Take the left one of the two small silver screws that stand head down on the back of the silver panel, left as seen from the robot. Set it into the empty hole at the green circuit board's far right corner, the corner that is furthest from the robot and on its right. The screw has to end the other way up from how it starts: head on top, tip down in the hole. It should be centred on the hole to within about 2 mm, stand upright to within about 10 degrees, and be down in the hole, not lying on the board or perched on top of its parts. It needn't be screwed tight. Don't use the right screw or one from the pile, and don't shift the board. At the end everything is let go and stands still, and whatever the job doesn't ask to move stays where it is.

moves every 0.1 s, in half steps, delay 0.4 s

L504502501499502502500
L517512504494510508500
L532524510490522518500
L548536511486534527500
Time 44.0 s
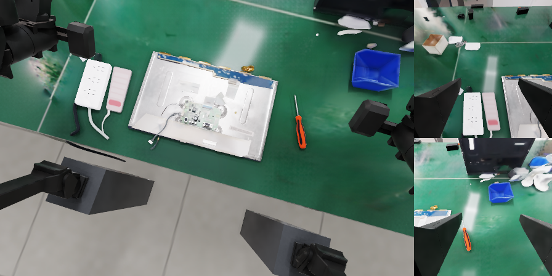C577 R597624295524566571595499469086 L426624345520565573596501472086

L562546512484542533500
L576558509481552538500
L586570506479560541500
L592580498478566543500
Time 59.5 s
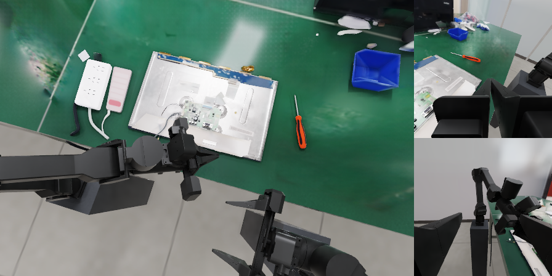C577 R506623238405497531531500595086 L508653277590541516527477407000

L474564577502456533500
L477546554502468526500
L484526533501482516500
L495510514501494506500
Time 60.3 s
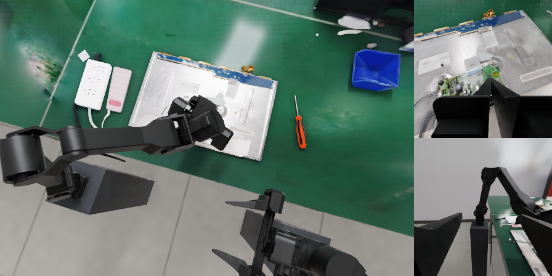C577 R506623238405497531531500595086 L503682309536575555583501444000

hold
L502506504500500500513
L505510506500500500513
L507510507500500500512
L505508506
L507508505
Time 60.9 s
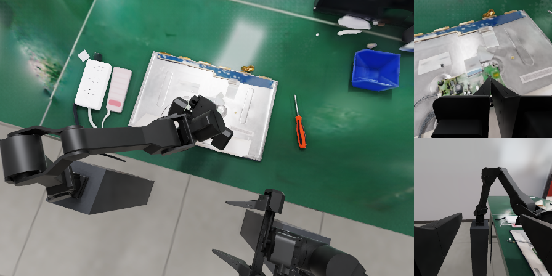C577 R506623238405497531531500595086 L504682310536575555583501444001

L505508503
L507504505
L504506505
L505506503
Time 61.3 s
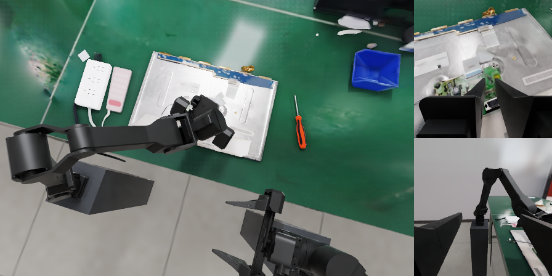C577 R506623238405497531531500595086 L505684311536575555583501444014

L503504502
L503504502
L503506502
L503508502
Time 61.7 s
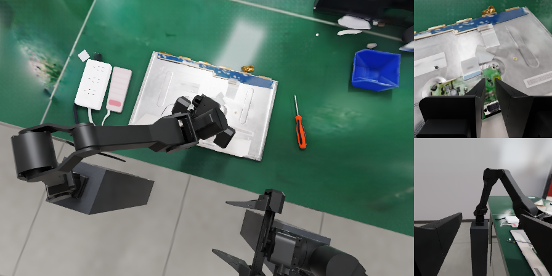C577 R506623238405497531531500595086 L505686312536575555583501444014

L502508504
L501508503
L501508503
L502506501
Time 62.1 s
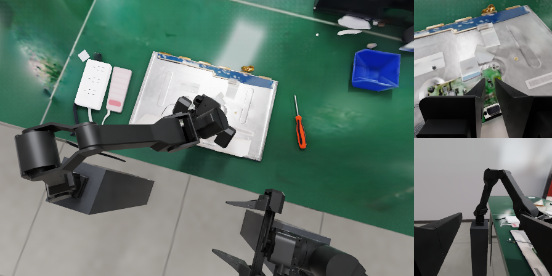C577 R506623238405497531531500595086 L506687312536575555583501444014

hold
hold
hold
hold
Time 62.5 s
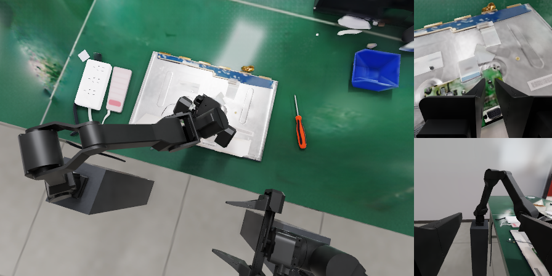C577 R506623238405497531531500595086 L506688313537575555583501444014

hold
L500502500
L498504499
L498504499
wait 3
L500504500
L500504500
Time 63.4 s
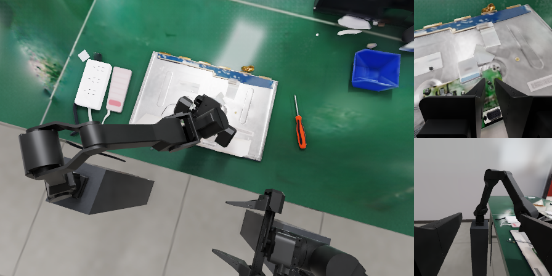C577 R506623238405497531531500595086 L507688313537575555583500444014

hold
hold
hold
L497504501
hold
L498504499
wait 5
L497504501
hold
hold
hold
L497504501
hold
hold
L502498501
L501494506
L501496503
hold
hold
hold
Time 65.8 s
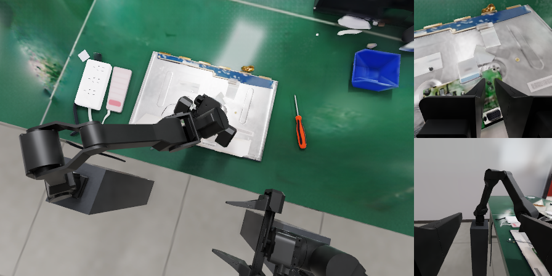C577 R506623238405497531531500595086 L507688313537575555583500444014

L502498501
hold
hold
hold
hold
hold
L502496501
hold
L502500501
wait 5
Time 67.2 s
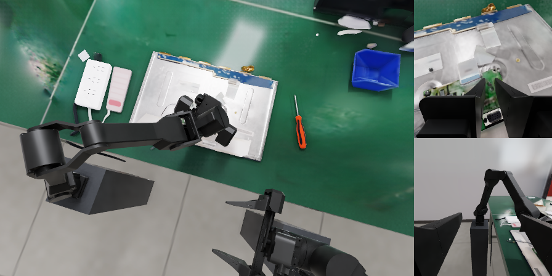C577 R506623238405497531531500595086 L507688313537575555583501444014

L501500503500500500495
L502500501500500500495
L501500498500500500495
L500500500500500500495
L498502499
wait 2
L500500500500500500509
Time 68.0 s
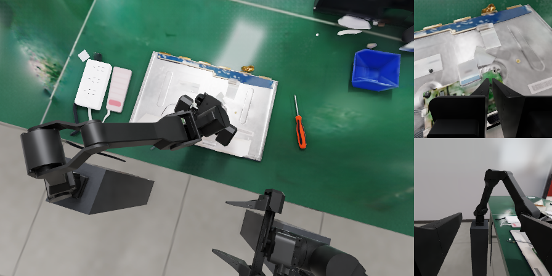C577 R506623238405497531531500595086 L507688314537575555583501444003

hold
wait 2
L500488500
L500474500
L500468500
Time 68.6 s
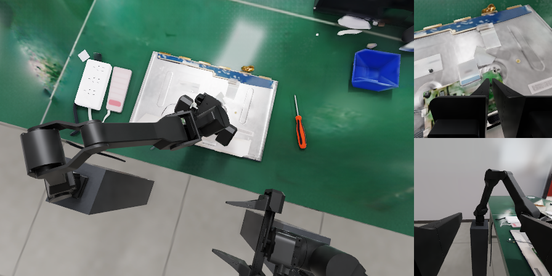C577 R506623238405497531531500595086 L507688314537575555583501444003

L502466501
L502468501
L503478502
L503490499
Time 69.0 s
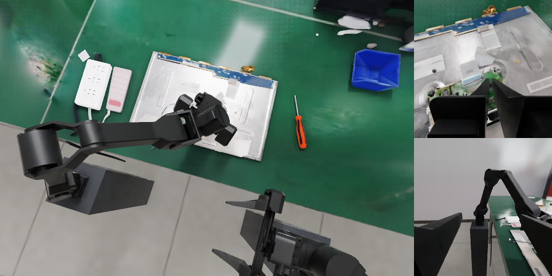C577 R506623238405497531531500595086 L507686313536576555583501444003

L503496499
L503496499
hold
hold
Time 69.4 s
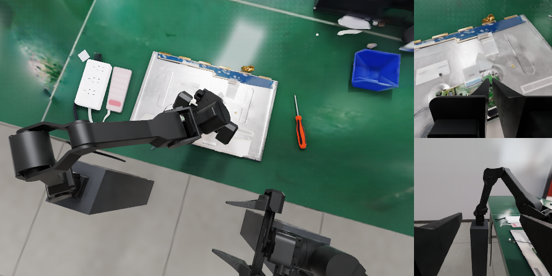C577 R506623238405497531531500595086 L507681313536576555583501444003

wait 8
L500502500500498500500
L502502501496496499500
L503502502492492497500
L503504502489488495500
L505506503489484492500
L508506503485480490500
L509506504481476489500
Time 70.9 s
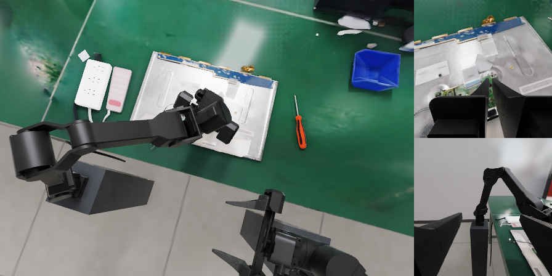C577 R506623238405497531531500595086 L507681314536576554584500445003

L510506502476472488500
L509506504476470488500
L509506504475466487500
L509508504475462487500
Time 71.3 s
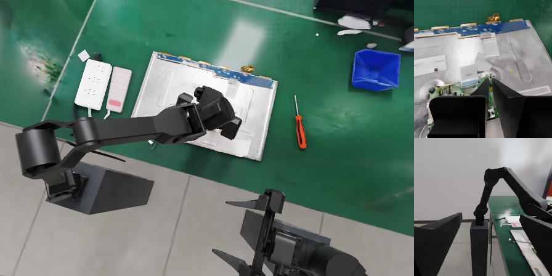C577 R506623238405497531531500595086 L509681314534579552589490456003

L509506504473460486500
L509508504471458485500
L507508505470454487500
L505508503471452489500
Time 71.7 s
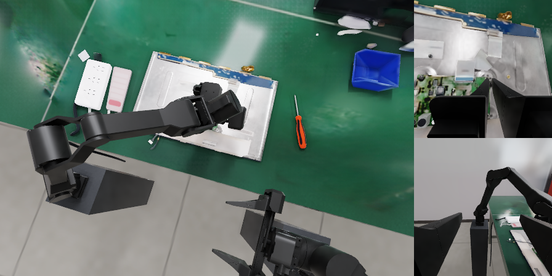C577 R506623238405497531531500595086 L511682315530584546595477480003

L505504503471450489500
L505504503471448489500
L502506504471448489500
L502506501471448492500
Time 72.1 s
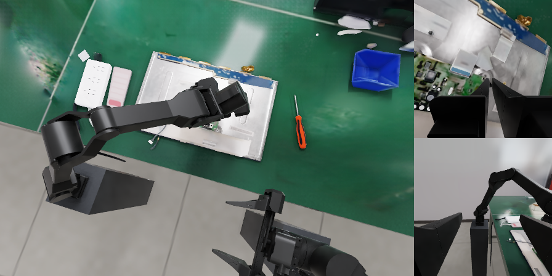C577 R506623238405497531531500595086 L513683316526588539594468510003

L499506502473446493500
L500502500475446495500
L499502502476446496500
L497502501477448498500
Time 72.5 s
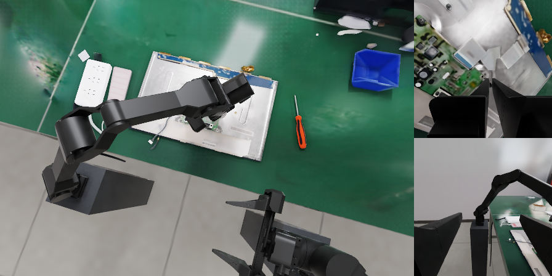C577 R506623238405497531531500595086 L514684317520594528579468552003

L496502499477450498500
L494502498478452500500
L494502498480454501500
L494500498483458503500
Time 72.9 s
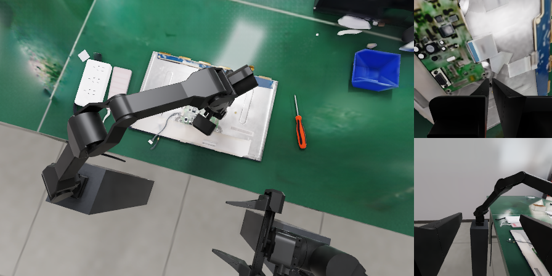C577 R506623238405497531531500595086 L514684317514597518552477582004

L494500498484460501500
L494500498486464503500
L496500499489468502500
L497500498491474503500
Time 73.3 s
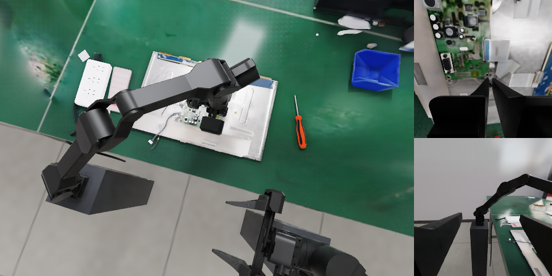C577 R506623238405497531531500595086 L513684317509599509522489597004

L498502499493480503500
L497502498494484501500
L497502501497490501500
hold
